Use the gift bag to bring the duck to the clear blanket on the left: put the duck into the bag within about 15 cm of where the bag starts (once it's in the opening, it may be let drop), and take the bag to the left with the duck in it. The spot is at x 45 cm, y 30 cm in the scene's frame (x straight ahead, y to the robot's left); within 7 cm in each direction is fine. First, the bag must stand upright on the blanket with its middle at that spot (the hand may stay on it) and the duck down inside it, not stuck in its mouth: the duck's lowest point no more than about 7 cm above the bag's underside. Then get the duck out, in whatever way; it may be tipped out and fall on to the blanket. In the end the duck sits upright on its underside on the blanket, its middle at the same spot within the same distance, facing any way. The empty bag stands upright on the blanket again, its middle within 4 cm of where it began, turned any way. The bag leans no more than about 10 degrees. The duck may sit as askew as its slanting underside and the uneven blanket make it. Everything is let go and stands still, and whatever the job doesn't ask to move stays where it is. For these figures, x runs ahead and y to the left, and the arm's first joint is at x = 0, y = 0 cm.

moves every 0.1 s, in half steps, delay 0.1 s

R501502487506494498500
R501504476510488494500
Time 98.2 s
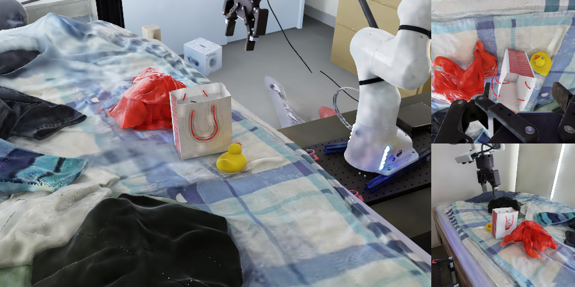C534 R514621528484599495548504412088e639562567

R502508452522478489494
R500508434532470483494
R495504422538464481492
R489504418539462478500
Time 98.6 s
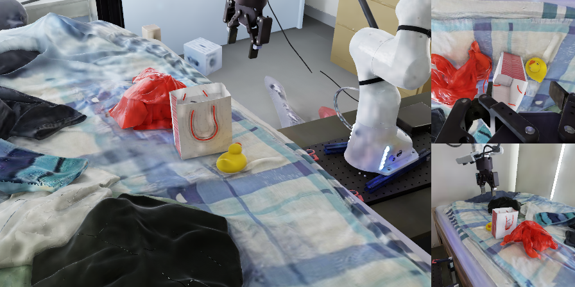C534 R517624521489599503556508418082e635560565

R485502420541460478493
R484502420541460478500
R482500421541460478493
R484500420541460478500
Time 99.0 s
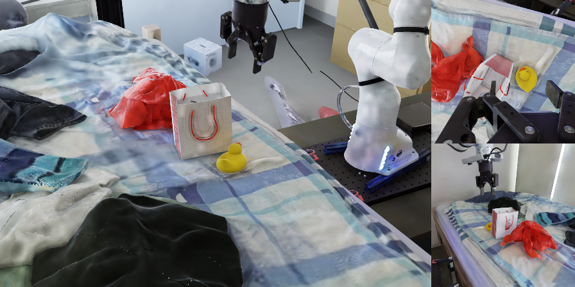C534 R517626507497597522573517434074e621558556

R484500420541460478493
R483500419541460478500
R483508425539462478493
R482516432539462478500
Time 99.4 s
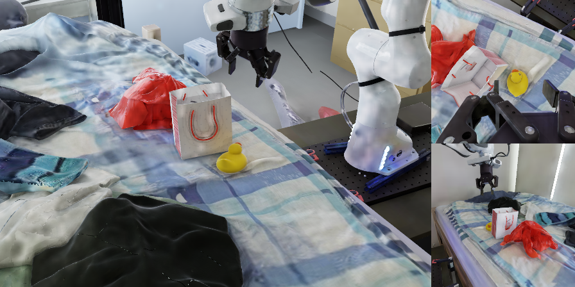C534 R518628497501592538585520451066e609559547

R481532445539462478495
R482544455539462478500
R484560470539462478500
R484570482539464478500
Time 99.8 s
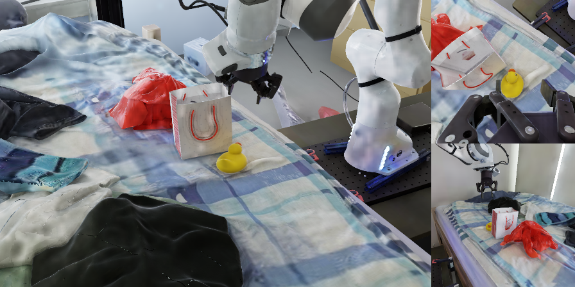C534 R517635489500583555594518472061e598562537

R488552492528472485500
R488554498526474485500
R489556504526474485500
R492550507525476486500
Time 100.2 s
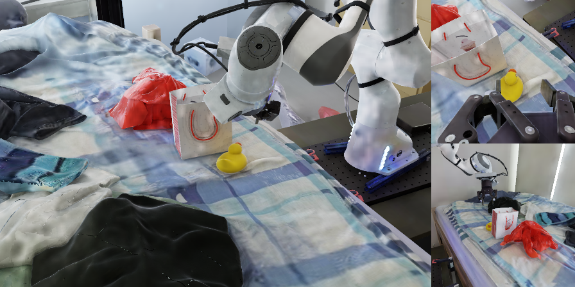C534 R516647487498574567599513489061e591567530

R495556509525476488500
R497552508523476489500
R497546508522478489500
R496538506518480491500
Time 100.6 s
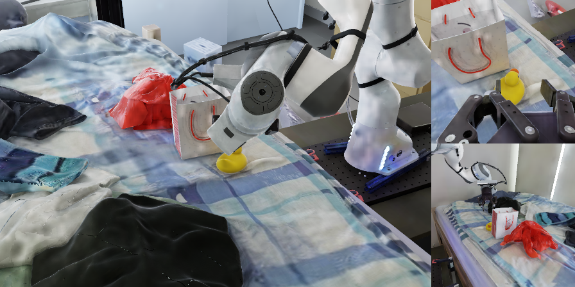C534 R515657488495566575600507500061e587570525

R495528504515484494500
R493520505511486496500
R493514503509488496500
R494510502507488497500
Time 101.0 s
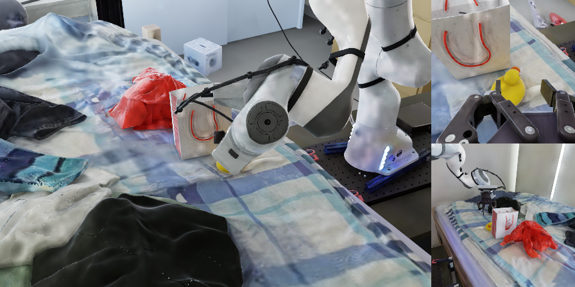C534 R515663489493561579600502507061e585572522

R494510500507488497500
R494512500507488497500
R494514500507488497500
R494508500506490498500
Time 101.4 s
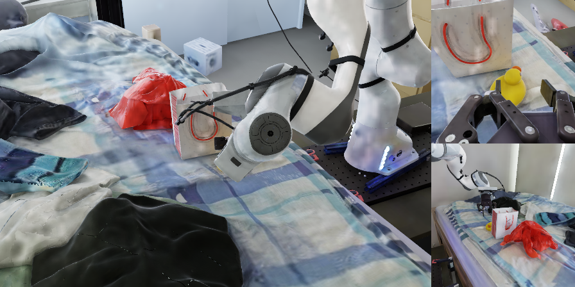C534 R515665490491558581599500511061e584573521

R493504498504492499500
R493498498
R493494498
R493494498
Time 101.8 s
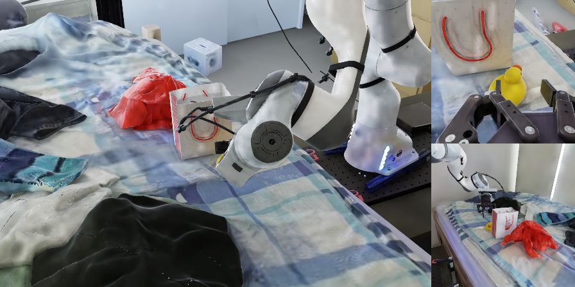C534 R516667490491557581599499512061e583574520

R493494498
R493494498
R495494498
R497496497
R499496498
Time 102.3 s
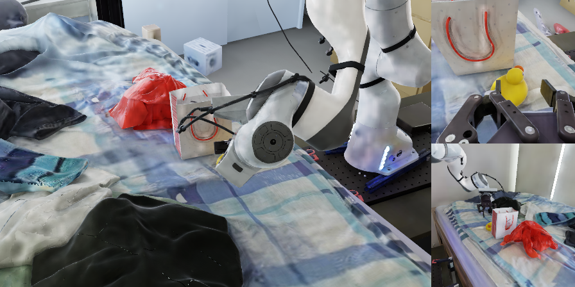C534 R515666490489557582599499514061e583574520

hold
hold
hold
hold
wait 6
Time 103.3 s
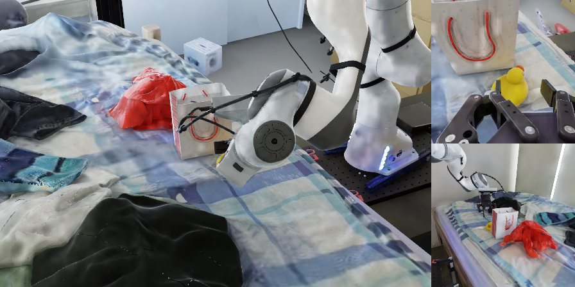C534 R515666489488557581599500514061e584574520

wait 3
R499512513
R498522522
R495538543
R490550562
R490552568
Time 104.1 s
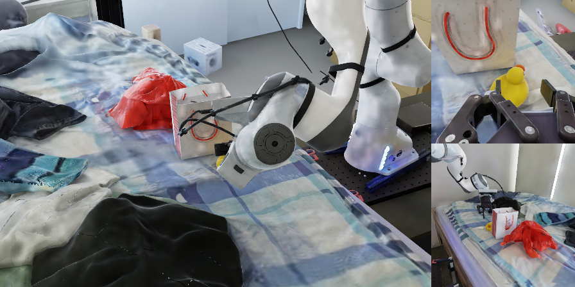C534 R514669492488557581599499515061e583573521

R490550568
R494538556
R498526544498504505500
R499516530498504505500
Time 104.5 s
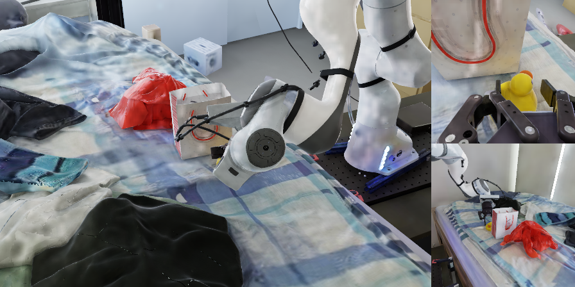C534 R513677500489557582599497516061e583573523

R501510523498504505500
R500508517498504505500
R501506513498504505500
R499504509498504505500
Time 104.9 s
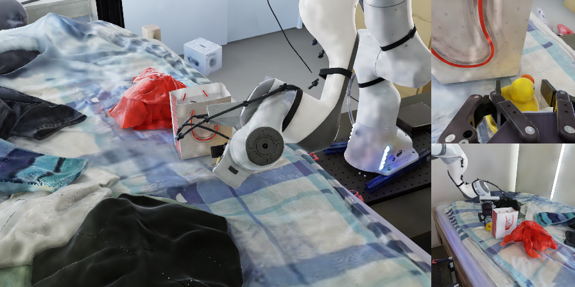C534 R513678503489557581599497516061e583572524

R498504507498504505500
R498502507500506504460
R498502507500506504460
R498502507500506504460
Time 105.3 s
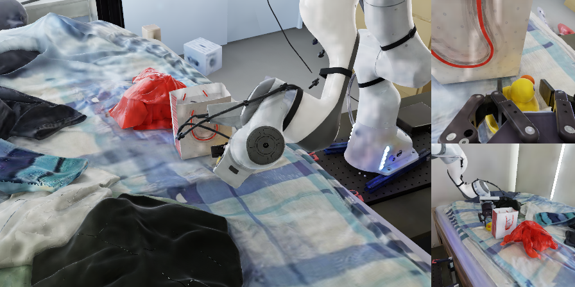C534 R513678503488557581599498516048e583572525

R502504506500506504460
R501506504500506504463
R501508502500504504471
R501508502500504504471
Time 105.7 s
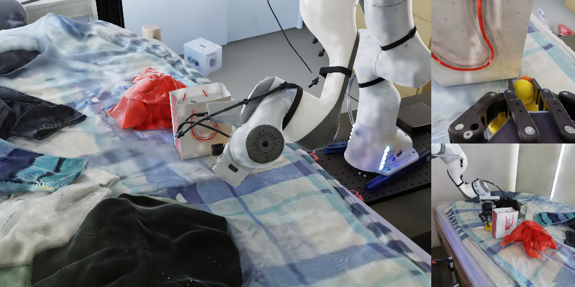C534 R513677504488557581599498516029e584571525

R501508502500504504471
R501508502500504504490
R501508502500504504490
R501508502500504504490
R501508502
R501486497494502500490
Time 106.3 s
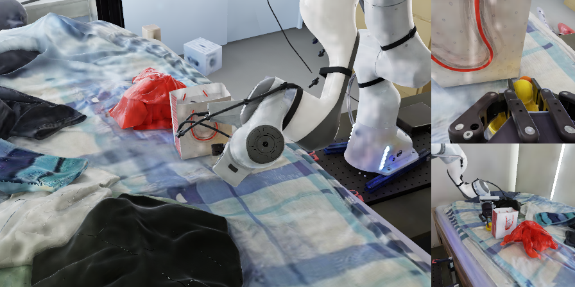C534 R513677504488557581599499515029e584571525

R502466495488500496490
R502422488474498493490
R506384483463496489490
R510352481455494485490
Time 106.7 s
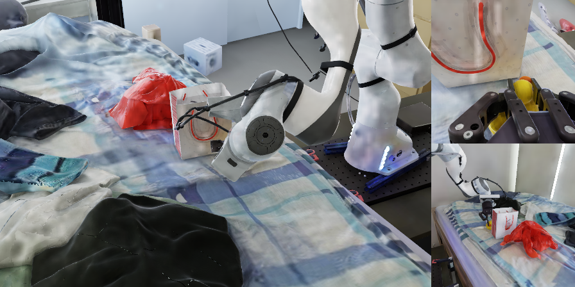C534 R512674502488561578599500515029e586569528

R513338480453492484490
R516340481452490482490
R513348480452490482490
R506368483452490482490
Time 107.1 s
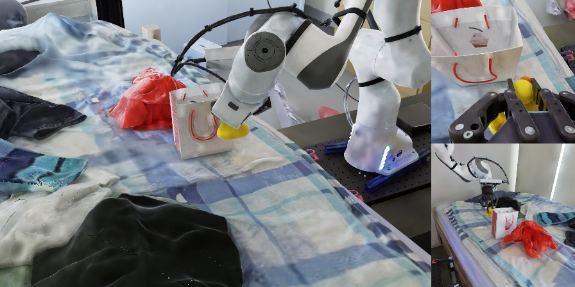C534 R513651500490577562598499518029e599562538

R497384488452490482490
R489410500451488480490
R481428507450488481490
R473454519450488481490
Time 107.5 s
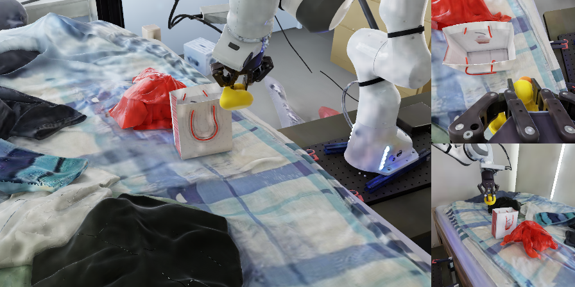C534 R513634499493590543598497522029e608559546

R468472528448488482490
R465488536448486482490
R464498540446486483490
R467502541447486485490
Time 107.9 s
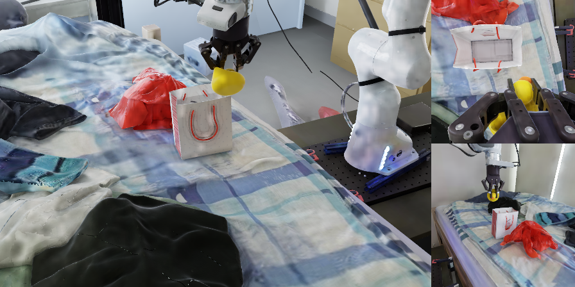C534 R507630505500598519596495526029e611558551

R469500540447486485490
R468498538447486486490
R470496533450486488490
R476496520460488492490
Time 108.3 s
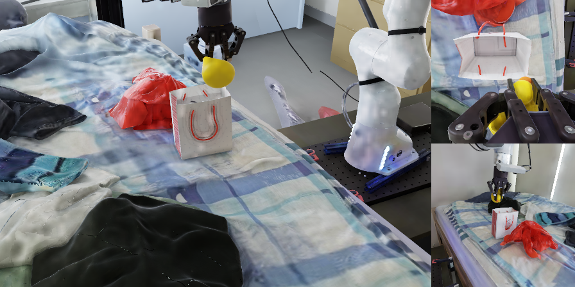C534 R502631513508600494595495531029e610558555

R477500511468488495490
R478504504474490495490
R479506502479490495490
R479506502481490497490
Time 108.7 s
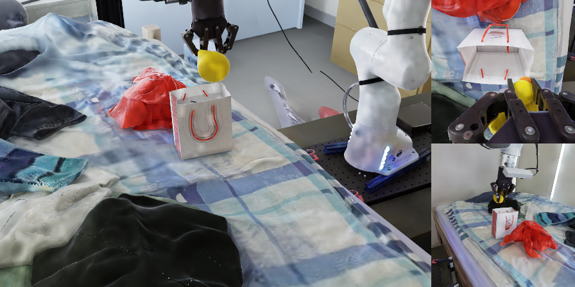C534 R500631518511597480594497534029e609558556

R482504498484492498490
R484502498487492499490
R484504498489494500490
R485506500491494499490
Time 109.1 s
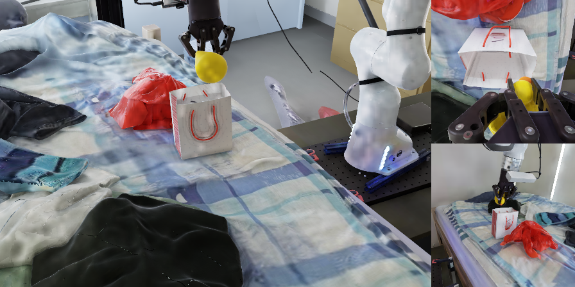C534 R499633520512596476594497535029e607558557

R486506497491494499490
R487504494492494501490
R488500492492494501490
R490496491494494500490
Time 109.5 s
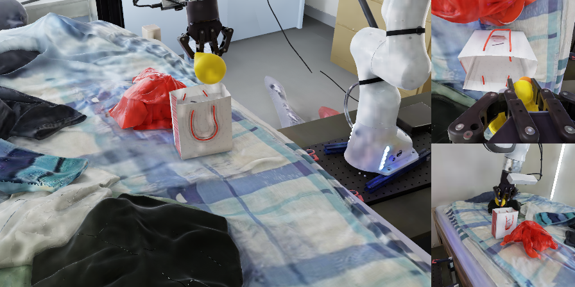C534 R498635521513596476594496535029e607558556

R489494489494494500490
R489494489494494500490
R489494489494494500490
R489494489494494500490
R489494489494494500490
R490494491494496500490
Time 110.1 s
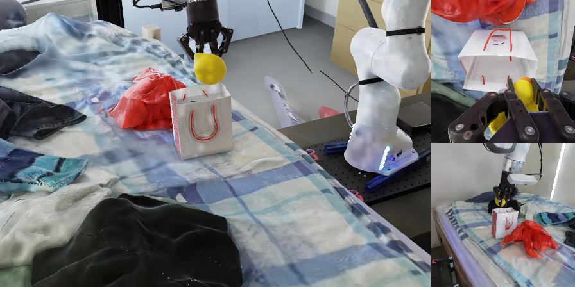C534 R498635520513596475593497536029e607558556

R490494495
R493496498
R496496500
R496496500
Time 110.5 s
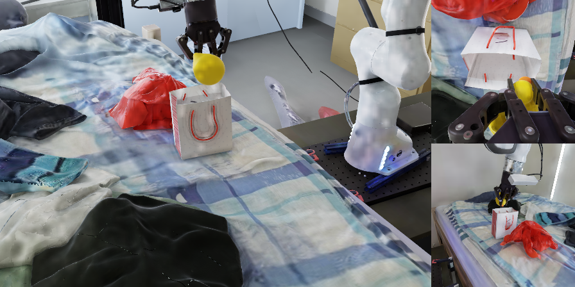C534 R497635520513596473593498537029e606559556

R497494499
R497494499
R497496499
R497496499
R497496499
R497496499
R497496499
R498496501
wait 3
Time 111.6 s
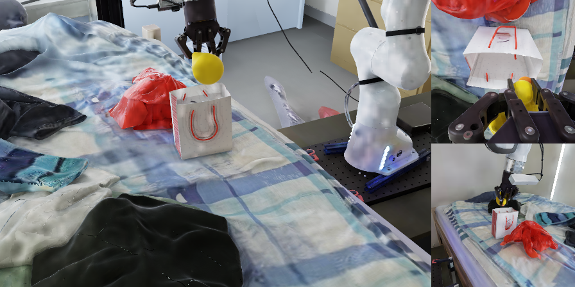C534 R496634520512595473593498537029e605559556

hold
hold
hold
hold
hold
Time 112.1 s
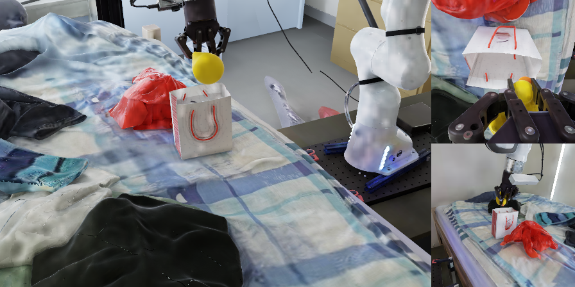C534 R497634520513595473593498537029e605559556

hold
R499512498
R499524498500502500490
R501542497499504498490
R501554497497506499490
R501560497498508501490
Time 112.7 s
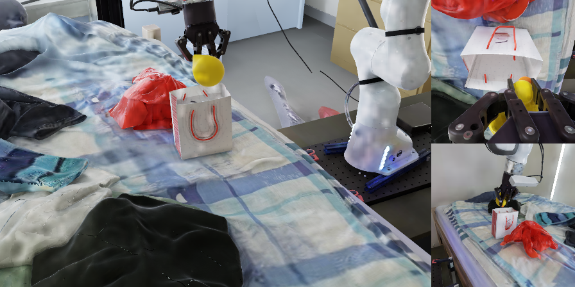C534 R497637519515595473593496537029e604559556

R500550500499506503490
R502542499
R502534499499504503490
R501530497
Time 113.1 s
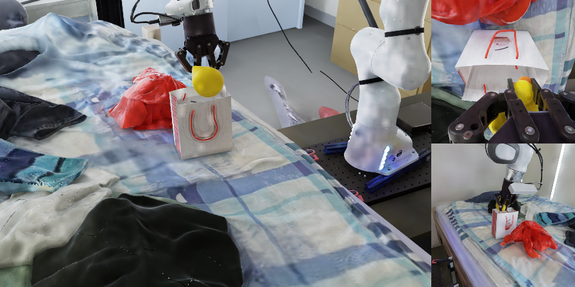C534 R497643519516595472594495535029e603559555

R499528498
R499528498
R500522500
R500522500
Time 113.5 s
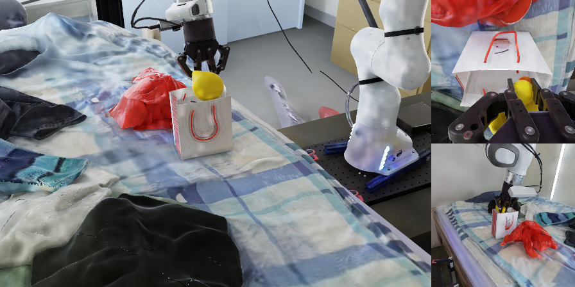C534 R497647519516595472594494534029e602559555

R500522500500502504490
R500520500500502504490
R500516500
R500512500498502505490
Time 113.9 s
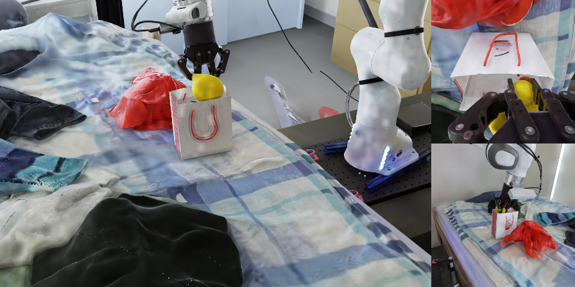C534 R497648519516595472594494534029e602559555

R500510500498502505490
R502508499
R504504500
R504502499
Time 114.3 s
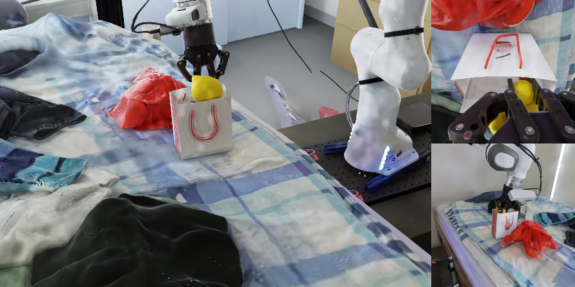C534 R497649519515595471594495534029e602559555

R504502499
R504502499
R504502500
R504502500
R504502500
R506500500
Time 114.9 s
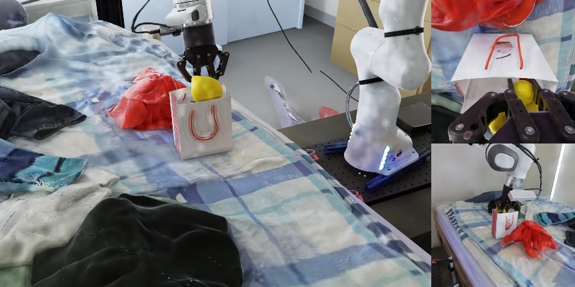C534 R496649519515595471594495533029e602559555

R506500500
R506500500
R506498500501500502517
R506498500501500502517
R506498498501500502517
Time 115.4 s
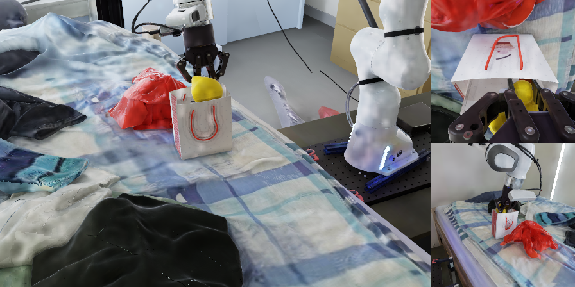C534 R496650519515595471594495533032e602559555

R506498498501500502510
R506498498
R506498498
R506498498
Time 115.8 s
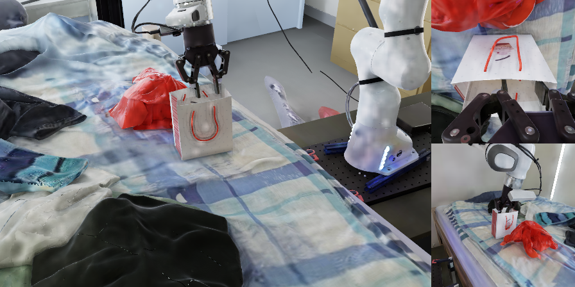C534 R496650519515595471594495533046e602559555

R506498498
R504500499
hold
hold
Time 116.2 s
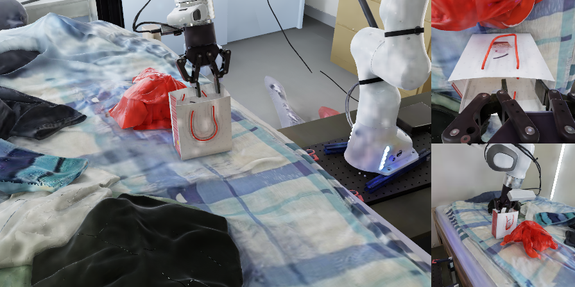C534 R497649519514595471594496533046e603559555

R500480500
R500460500
R492434497496502500500
R486414493490504495500
